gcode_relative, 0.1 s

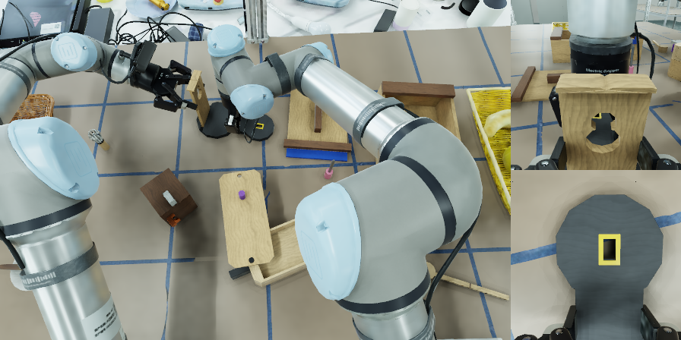R 692 65 13, 0 0 -100, -97 24 0, 56. L 719 165 110, -23 -90 -37, -97 25 0, 64. Camera 174 -3 817, 41 3 -91, -3 -100 -4

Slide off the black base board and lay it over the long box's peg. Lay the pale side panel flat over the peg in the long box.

T1 G91 G1 X-0.6 Y0.2 Z0.1 A0.0 B0.0 C0.0 S16.1
T2 G91 G1 X0.4 Y-0.2 Z-0.2 A0.0 B0.0 C0.0 S23.7
